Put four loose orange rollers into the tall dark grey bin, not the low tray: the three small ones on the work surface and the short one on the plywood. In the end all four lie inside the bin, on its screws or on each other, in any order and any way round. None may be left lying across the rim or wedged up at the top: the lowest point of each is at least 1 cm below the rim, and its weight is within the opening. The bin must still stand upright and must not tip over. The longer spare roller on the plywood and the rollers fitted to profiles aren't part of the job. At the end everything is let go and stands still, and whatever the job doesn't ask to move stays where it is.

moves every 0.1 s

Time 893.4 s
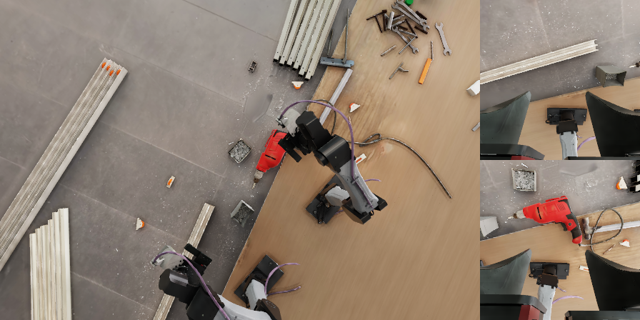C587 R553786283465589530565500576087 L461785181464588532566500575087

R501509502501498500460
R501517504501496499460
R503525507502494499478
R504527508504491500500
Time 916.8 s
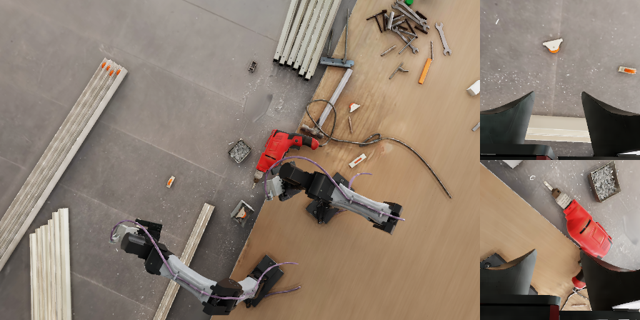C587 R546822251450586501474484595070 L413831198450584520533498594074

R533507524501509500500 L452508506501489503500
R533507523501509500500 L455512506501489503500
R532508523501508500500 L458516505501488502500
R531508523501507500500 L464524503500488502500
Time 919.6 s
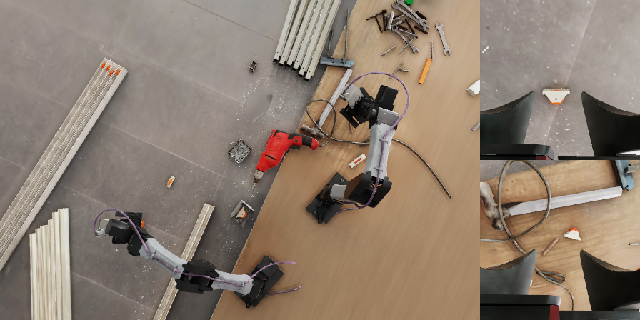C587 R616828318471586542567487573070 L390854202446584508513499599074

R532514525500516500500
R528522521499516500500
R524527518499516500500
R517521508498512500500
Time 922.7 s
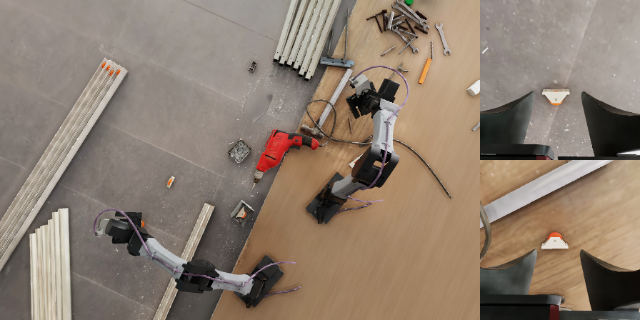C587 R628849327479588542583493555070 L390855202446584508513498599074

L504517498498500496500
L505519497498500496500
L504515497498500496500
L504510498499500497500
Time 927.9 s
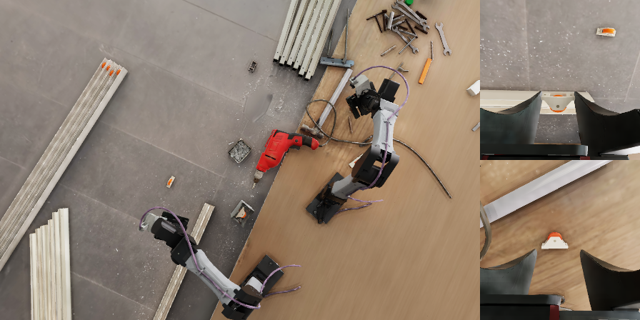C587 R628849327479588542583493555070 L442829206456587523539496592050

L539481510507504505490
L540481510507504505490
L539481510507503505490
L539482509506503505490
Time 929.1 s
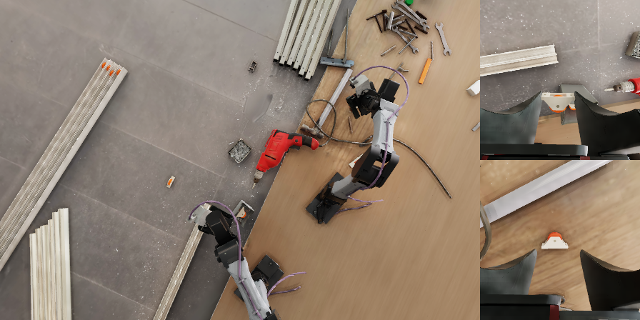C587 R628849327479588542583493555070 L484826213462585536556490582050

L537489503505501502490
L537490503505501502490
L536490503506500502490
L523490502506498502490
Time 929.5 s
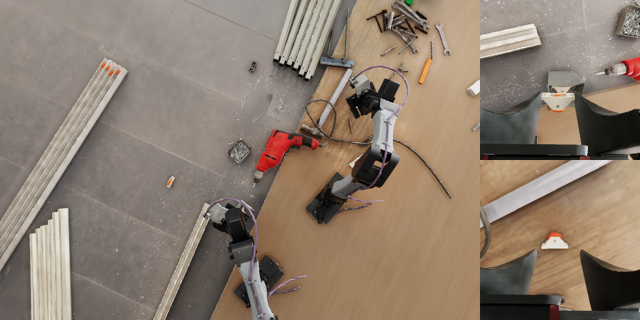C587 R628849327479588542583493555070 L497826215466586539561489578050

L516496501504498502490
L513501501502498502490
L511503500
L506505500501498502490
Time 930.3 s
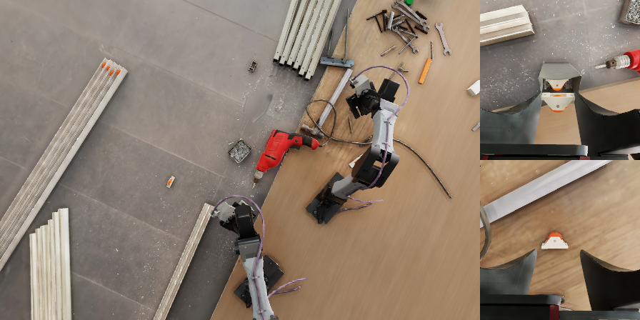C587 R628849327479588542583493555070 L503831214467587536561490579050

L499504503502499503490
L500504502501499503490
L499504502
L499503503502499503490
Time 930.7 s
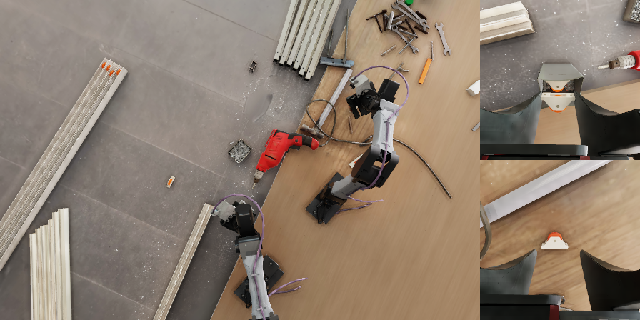C587 R628849327479588542583493555070 L503834214467588534561492579050

L499500503502499503490
L499498502503499503490
L499497502503499503490
L499496502503499503490
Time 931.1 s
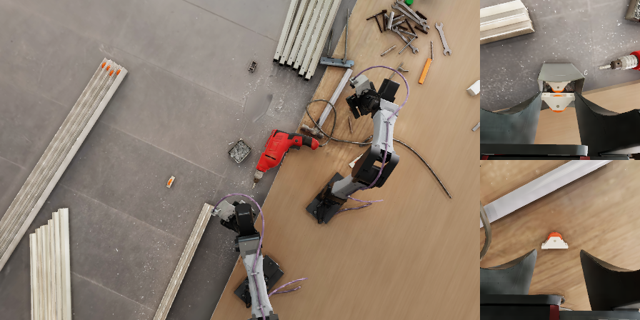C587 R628849327479588542583493555070 L503835214467588534561492579050

L499495503503499503490
L499495503503499503490
L499495503503499502490
L499496501503499502490
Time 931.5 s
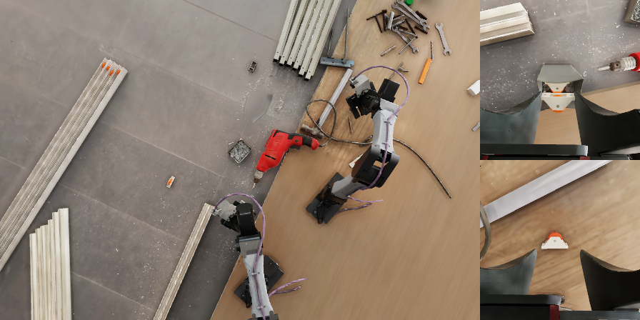C587 R628849327479588542583493555070 L503835215466587534560493579050

L499496501
L500496500
L500497501
L500498501
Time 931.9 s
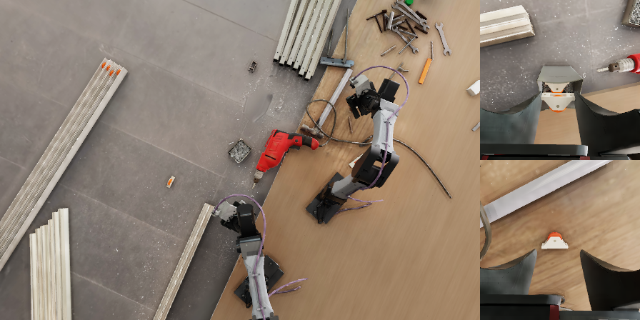C587 R628849327479588542583493555070 L503834215464586536560492580050

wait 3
L501499502501500499490
L502498504502499499490
L503501504
L503505504500499499490
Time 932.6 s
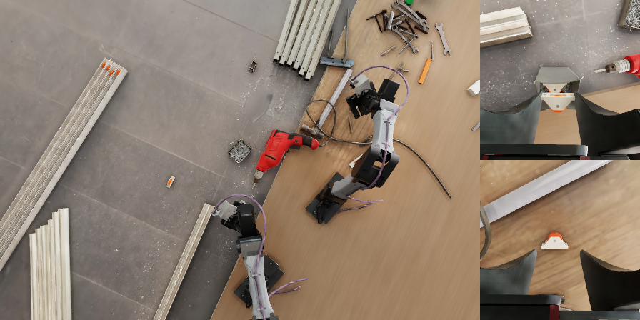C587 R628849327479588542583493555070 L503833216464586537560490580050

L502506502
L501509501496499499490
L501513500495500499490
L500513499494500499490
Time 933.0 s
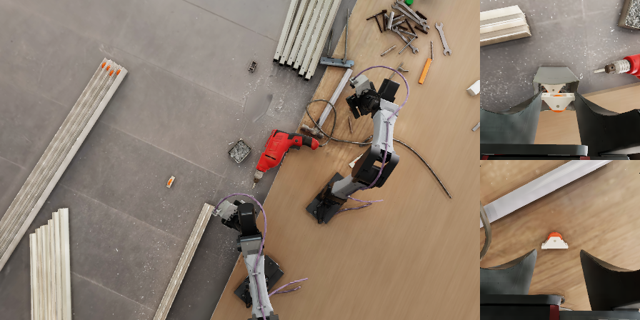C587 R628849327479588542583493555070 L503835216465586536559490580050

L500513499494500499490
L500514499494500499490
L500513499494500499490
L500513499494500499490
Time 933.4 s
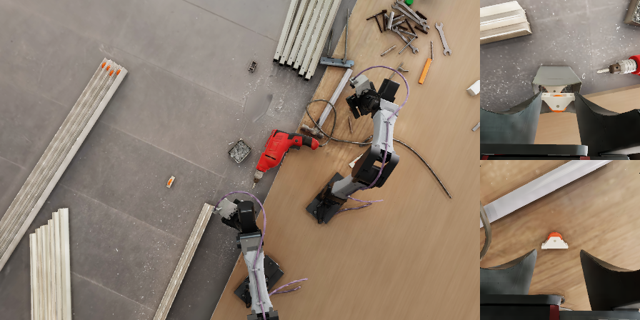C587 R628849327479588542583493555070 L503837216465588533559493580050

L500514499494500499490
L500513499495500499490
L500513498495500499490
L501514498494500499490
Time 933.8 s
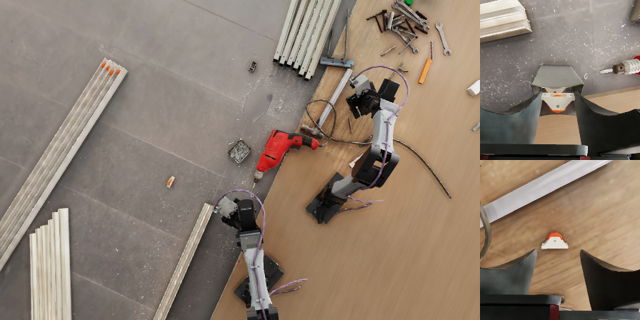C587 R628849327479588542583493555070 L503839216466589531559495581050

L501515498494500499490
L500512498495500499490
L500509499496500500490
L500508499497500500514
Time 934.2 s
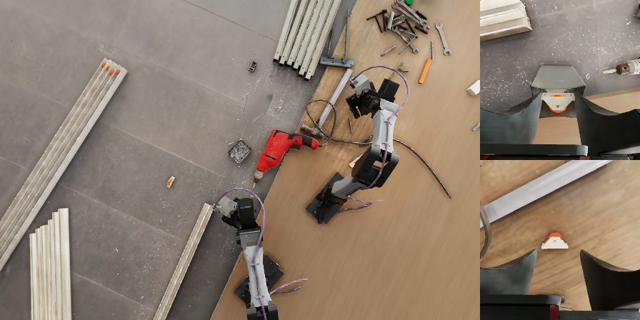C587 R628849327479588542583493555070 L504841216466589529559496581051

L500508499497500500508
L500507498497500500505
L500507498496500500500
L500506498497500500500
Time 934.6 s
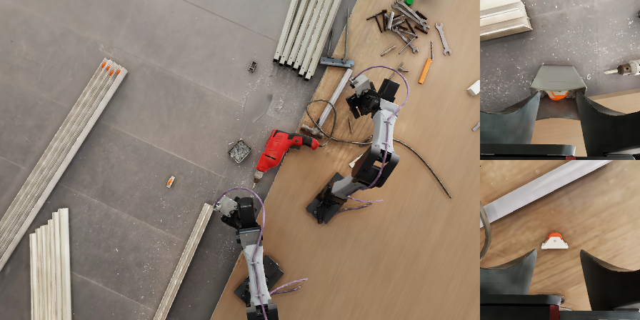C587 R628849327479588542583493555070 L504842216466590528559498581057

L500504499
hold
hold
hold
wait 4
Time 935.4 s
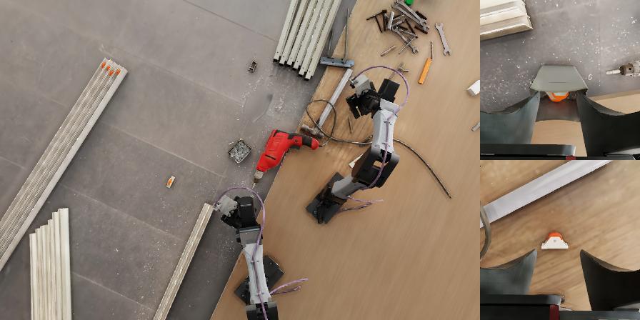C587 R628849327479588542583493555070 L504842216466590527559499581057

hold
hold
hold
hold
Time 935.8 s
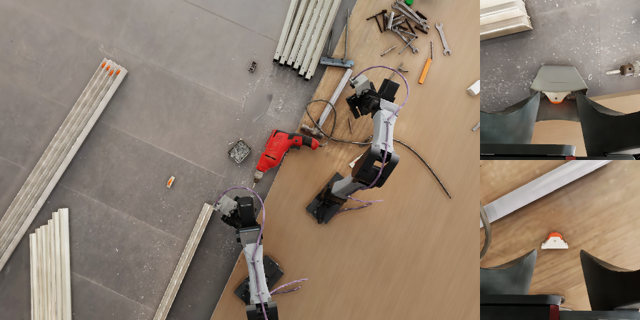C587 R628849327479588542583493555070 L504842216466590527559499581057

hold
L500486501505500500500
L500472503511500501500
L500459504516500502500
L499451504520500502500
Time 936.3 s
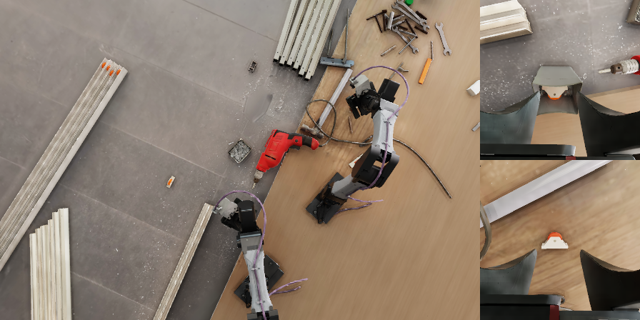C587 R628849327479588542583493555070 L503836216464587535559492580057

L495455504514501502500
L490462505508502501500
L479473512502509501500
L469478519501516501500
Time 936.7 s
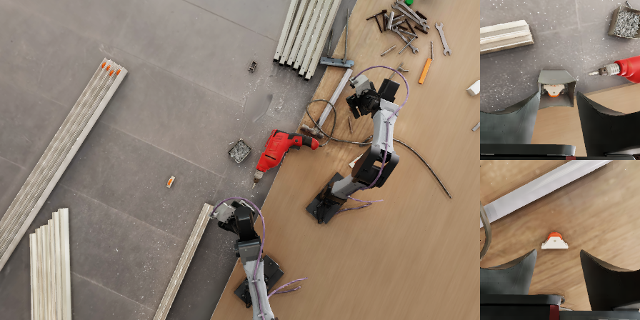C587 R628849327479588542583493555070 L499827217463584541560488579057

L466488520497522502500
L468493521497526502500
L468491524498528503480
L467489525499529504480
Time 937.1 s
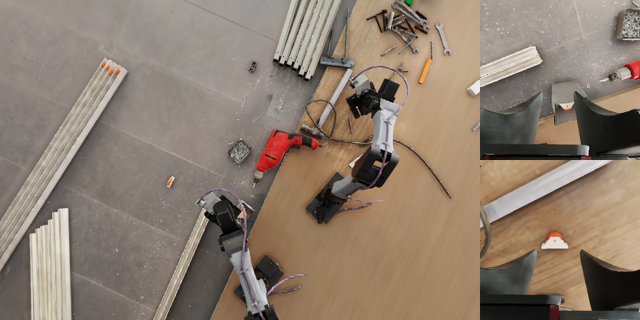C587 R628849327479588542583493555070 L487827222470587540573494568043

L466488525499529504488
L465488524499529505500
L465489524499529505500
L465490522498528505500
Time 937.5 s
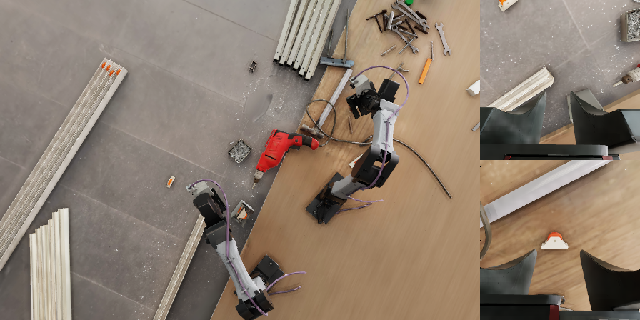C587 R628849327479588542583493555070 L475827228476588541587501549037

L464491522499528506500
L463491522499528506500
L463491522500527507500
L462491522500527507500
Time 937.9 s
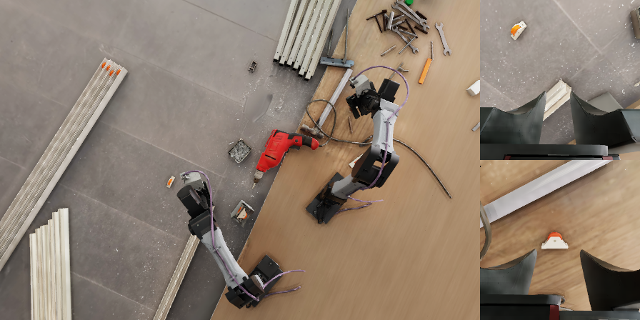C587 R628849327479588542583493555070 L464828233481589541596507528037

L463493521500527507500
L462494522501527507500
L461495522501527507500
L461496522502526508500
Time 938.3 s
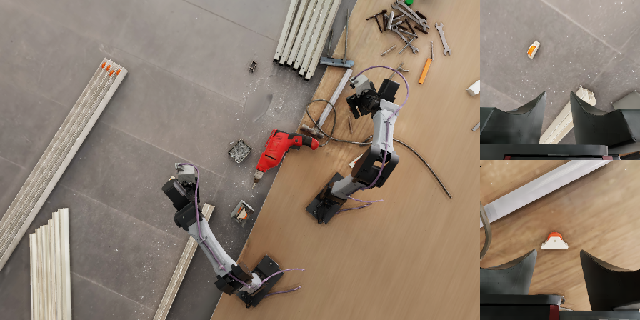C587 R628849327479588542583493555070 L452829238485590540599514506037

L461498522502526508500
L462499521502526508500
L463505521502526508500
L464509520503526508500
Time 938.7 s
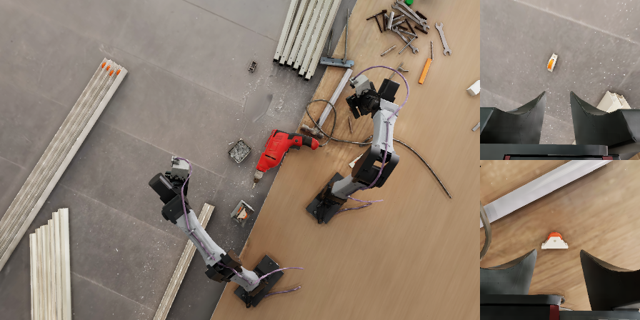C587 R628849327479588542583493555070 L440832244487590541596521484037

L470516518503526508500
L475521515503525507500
L482513513504519506500
L486511512505516504500
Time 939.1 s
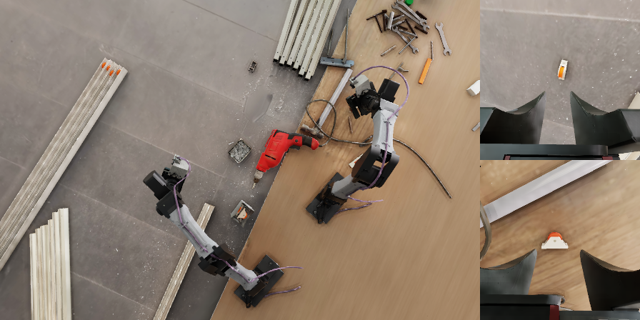C587 R628849327479588542583493555070 L434840246490591541590526465037

L488509511505514503500
L490512509504512502500
L492515507503509500500
L494514505503506499500
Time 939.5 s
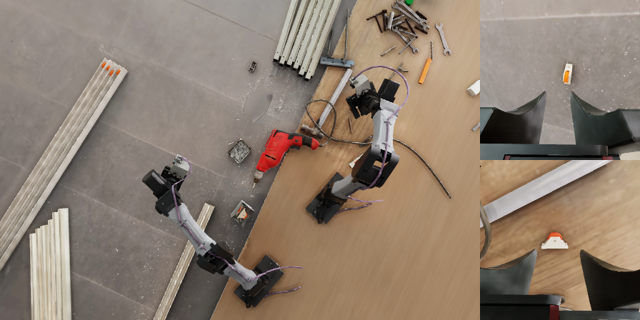C587 R628849327479588542583493555070 L431844248491590542586529457037

L495512504503504498500
L496510503503503497500
L497511503503503497500
L497511503503503497500
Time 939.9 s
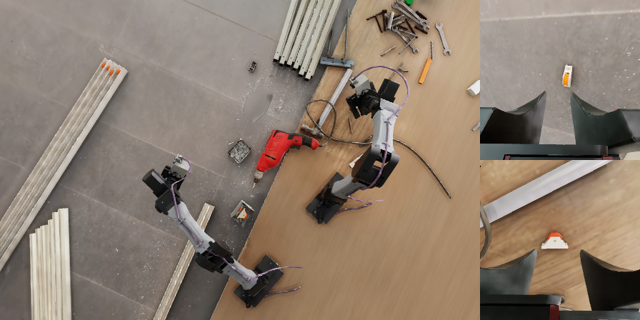C587 R628849327479588542583493555070 L431847248492591541585528456037

L497509503503503497500
L498509502503503497500
L497509503503502497500
L497506503504502498500
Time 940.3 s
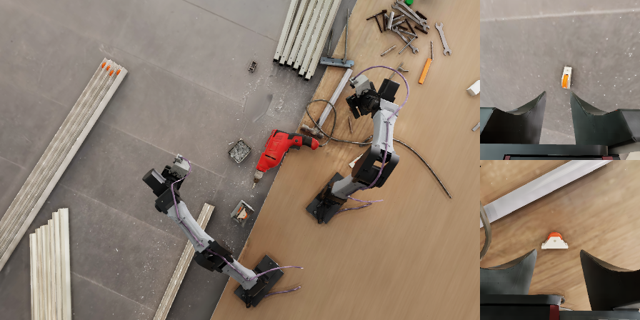C587 R628849327479588542583493555070 L431849248492591541585527456037

L498505503504502498500
L498504502504502497500
L499502501503502497500
L498501502504502497500
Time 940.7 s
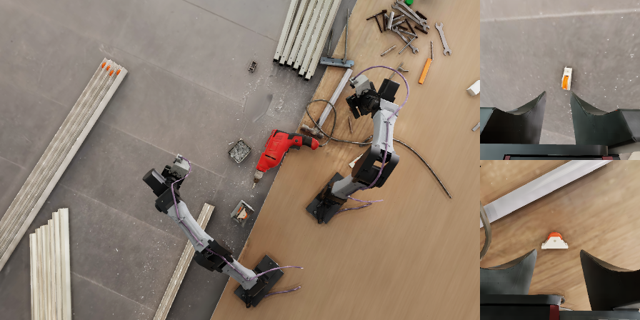C587 R628849327479588542583493555070 L431850249493591541585527456037

L498501502504502498500
L498501502503502498500
L500502501
L501502501
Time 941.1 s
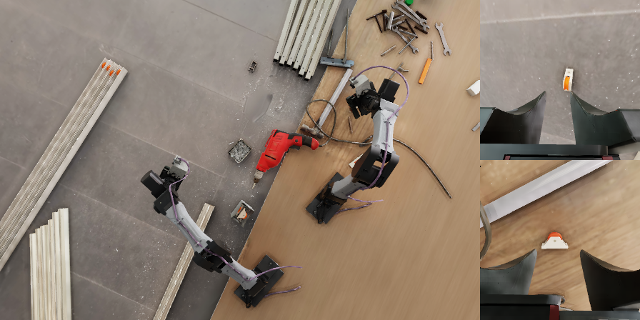C587 R628849327479588542583493555070 L430850249495590544585527455037

hold
hold
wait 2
L498507498
L496514496498500499500
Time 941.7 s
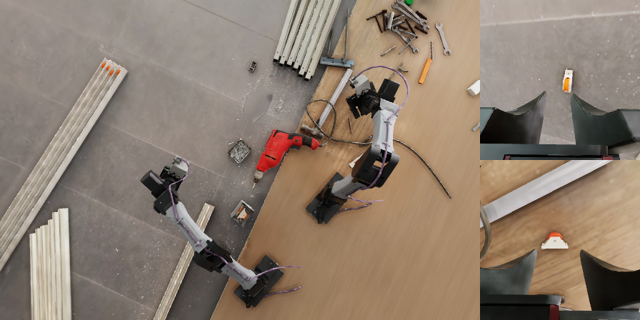C587 R628849327479588542583493555070 L430850249495589544585527455037

L497521495497500498500
L498523495496500497500
L499517497497500498500
L499510499
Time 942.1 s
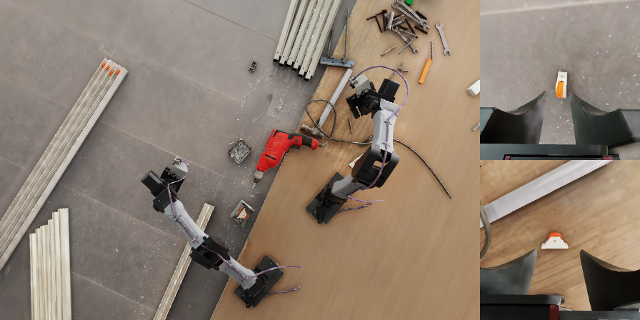C587 R628849327479588542583493555070 L430859247499592540586521454037

L498503501500500500500
L499503501
L499505500499500500500
L500506500
